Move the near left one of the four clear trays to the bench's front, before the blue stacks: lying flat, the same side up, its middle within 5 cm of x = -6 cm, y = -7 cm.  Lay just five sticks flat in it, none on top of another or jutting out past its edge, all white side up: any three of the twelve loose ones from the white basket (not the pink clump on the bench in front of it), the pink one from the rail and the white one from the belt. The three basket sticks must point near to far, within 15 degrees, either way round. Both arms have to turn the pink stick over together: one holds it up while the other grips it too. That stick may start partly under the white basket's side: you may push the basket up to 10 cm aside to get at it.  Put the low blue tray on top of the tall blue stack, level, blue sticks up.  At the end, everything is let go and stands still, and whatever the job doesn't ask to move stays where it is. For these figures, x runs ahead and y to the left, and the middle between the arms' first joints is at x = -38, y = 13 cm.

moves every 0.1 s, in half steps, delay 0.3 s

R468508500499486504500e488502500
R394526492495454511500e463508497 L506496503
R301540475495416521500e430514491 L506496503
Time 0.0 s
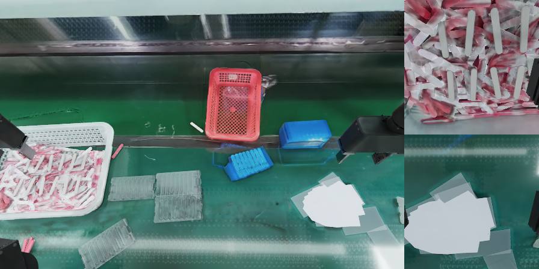C558 R590631313501600501600499497080e595611244 L375630318500600500600500497080e399608253

R238540451496392529500e406514488 L504498501
R228528426496390533500e401510487
R274510418498408529500e418504486
R355502438500440518500e446502491
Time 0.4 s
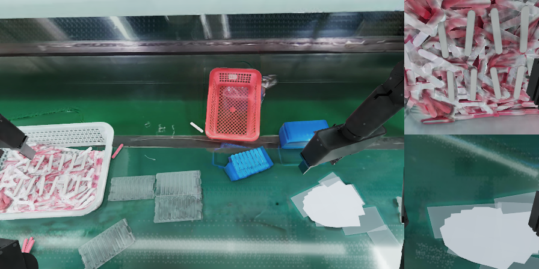C558 R560636310489599498590511541080e586613243 L375630318500600500600500497080e399608253

R448500474501480506500e479500495
R498502496
R510504503
R512504502
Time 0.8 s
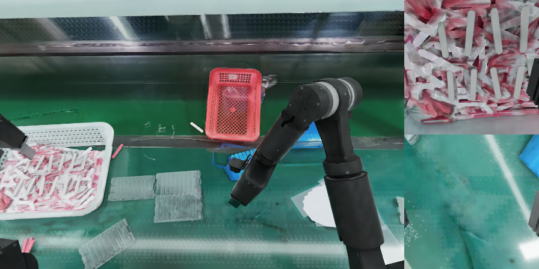C558 R518637296475596488550524584080e570614241 L375630318500600500600500497080e399608253

R512504502
R510502501
R506502501
R504502501
hold
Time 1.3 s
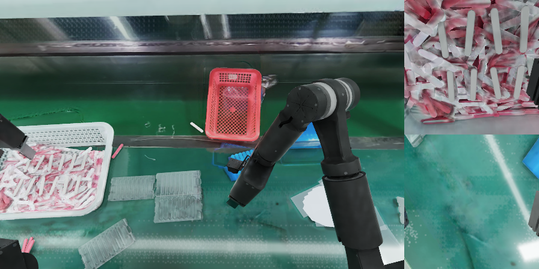C558 R518637296475596488549523584080e570614241 L375630318500600500600500497080e399608253

hold
R480502499501492504500e492496503
R419504496504470512500e471490510
R345508484509446519500e444480519
R289506463512428527500e424470524
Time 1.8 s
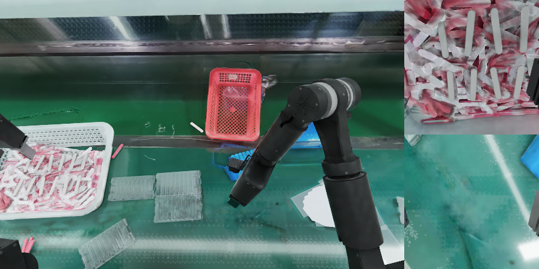C558 R518638296475596488549523584080e569614242 L375630318500600500600500497080e399608253

R258504437516416530500e411460526
R263506416520414528500e407452526
R290508402519420524500e412450521
R324512404518430518500e420450518
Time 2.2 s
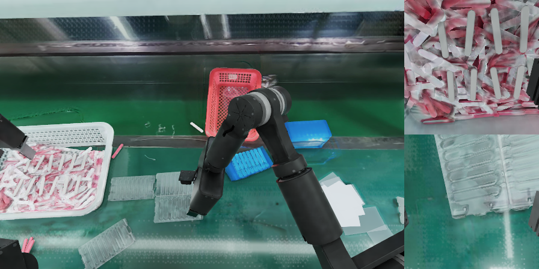C558 R484641291467592482506521598080e559609244 L375630318500600500600500497080e399608253

R375510423518448512500e437458512
R432508454511470507500e465476507
R473502479504488501500e484490502
R493500495
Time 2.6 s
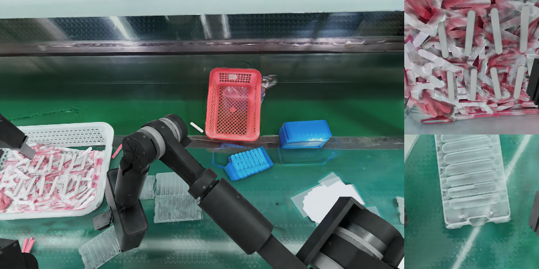C558 R443643272463589475451503587080e543600248 L375630318500600500600500497080e399608253

hold
hold
hold
R496522501e499504494
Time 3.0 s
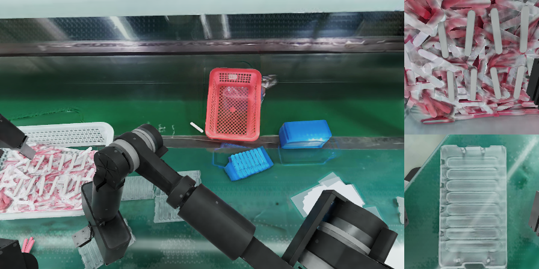C558 R437644268464590475442500582080e538598249 L375630318500600500600500497080e399608253

R488562498500502500500e496510484
R489570493e496512482
R497538492e498508488
R501552490e498510486
R500520488e499506492
R514564484495502493500e502514484
